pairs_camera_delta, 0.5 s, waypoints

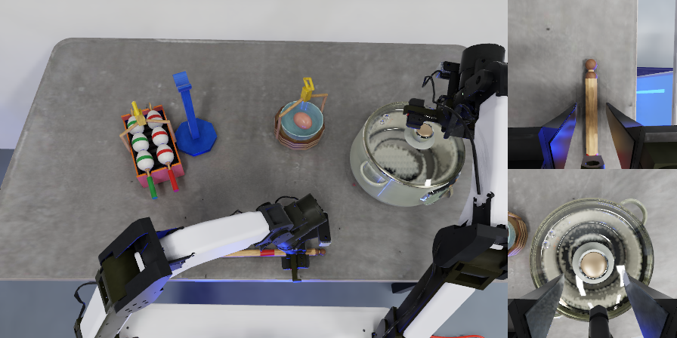R 379 -87 759, 5 16 99, 98 20 -8, 71. L 106 192 831, 32 43 85, 3 89 -46, 36. Camera 852, 2 -45 -89

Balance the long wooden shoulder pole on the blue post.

R: position x=+0 y=+0 z=+0 grip=+1 | L: position x=+2 y=+5 z=+11 rotation rx=+0.1 ry=+0.2 rz=+0.0 grip=-1
